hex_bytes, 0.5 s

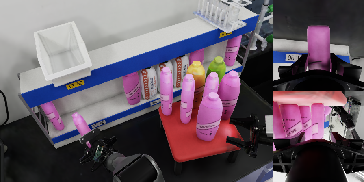R 262 675 443, -94 3 34, -34 0 -94, 66. L -261 817 497, -48 60 63, -79 1 -61, 45. Camera 905, -7 71 70, 100 10 0

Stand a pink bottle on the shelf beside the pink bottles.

8008008008008008003917F47F78058177F88069B4
